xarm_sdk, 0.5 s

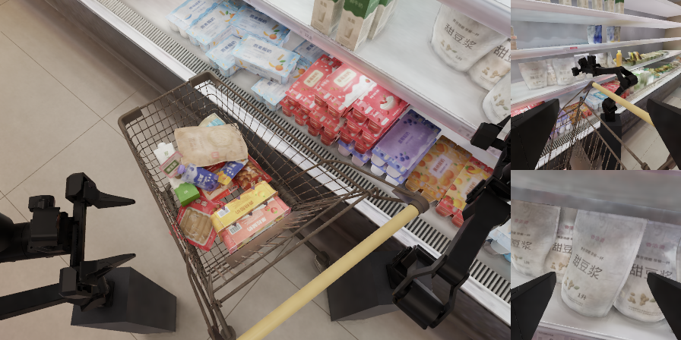R 256 -639 510, 78 -62 0, -62 -77 14, 86. L 29 192 649, 7 -100 -1, -100 -7 -5, 82. Camera -151 3 1206, 44 -3 -90, -6 -100 0
right.set_servo_cartesian([256.0, -639.4, 510.2, 90.6, -82.0, 50.8])
right.set_gripper_position(850)
left.set_servo_cartesian([28.8, 191.9, 649.2, -102.7, -86.8, -163.1])
left.set_gripper_position(813)

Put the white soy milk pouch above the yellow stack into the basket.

right.set_servo_cartesian([264.2, -655.3, 510.1, 94.5, -82.0, 47.6])
right.set_gripper_position(847)
left.set_servo_cartesian([29.3, 189.7, 648.0, -118.1, -86.8, -147.9])
left.set_gripper_position(804)
